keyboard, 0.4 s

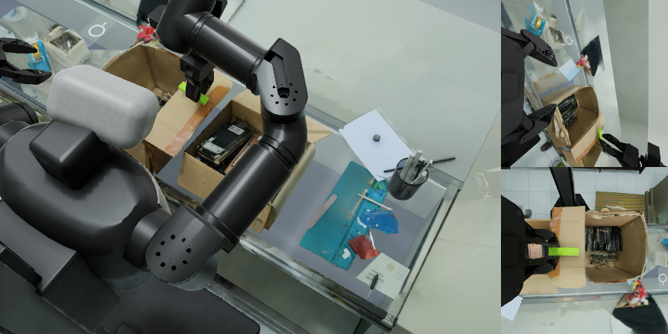R -128 958 761, -11 99 7, 57 1 82, 20. L -522 942 854, 67 60 44, 56 -1 -83, 92. Camera 1216, 0 87 50, 100 0 0

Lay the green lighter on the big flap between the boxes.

R> a3 s1 x20
